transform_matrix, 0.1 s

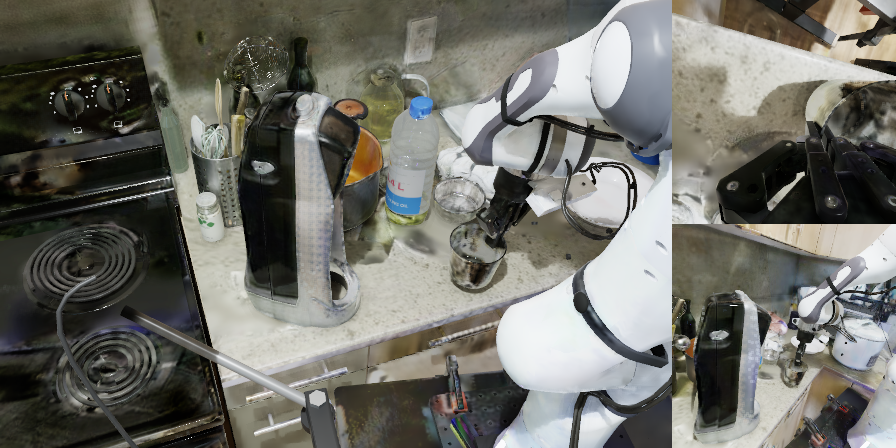R 378 -34 88, -5 12 -99, -43 89 13, 7. Camera -357 369 888, 71 -10 -70, -14 -99 1
matrix: -0.902 -0.429 -0.052 0.378 -0.432 0.894 0.119 -0.034 -0.004 0.130 -0.992 0.088; gripper: 0.007

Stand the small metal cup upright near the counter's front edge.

matrix: -0.896 -0.441 -0.053 0.378 -0.444 0.887 0.126 -0.037 -0.009 0.137 -0.991 0.075; gripper: 0.000
